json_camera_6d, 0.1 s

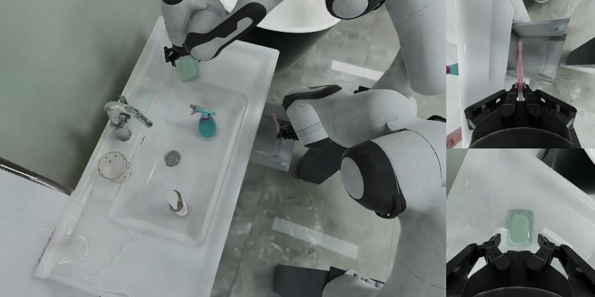R -135 -325 1096, -2 26 96, 97 -22 8, 85. L 226 -46 1112, -41 17 90, 90 25 36, 11. Camera 963, 0 -35 -94
{"right": {"position": [-0.135, -0.325, 1.096], "rotation": [-0.234, -0.939, 0.253, 0.972, -0.222, 0.076], "gripper": 0.085}, "left": {"position": [0.226, -0.046, 1.112], "rotation": [0.160, -0.953, 0.257, 0.898, 0.249, 0.363], "gripper": 0.011}}

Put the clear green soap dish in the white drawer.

{"right": {"position": [-0.135, -0.325, 1.096], "rotation": [-0.236, -0.939, 0.251, 0.972, -0.223, 0.078], "gripper": 0.085}, "left": {"position": [0.223, -0.054, 1.184], "rotation": [0.071, -0.976, 0.206, 0.885, 0.157, 0.438], "gripper": 0.000}}
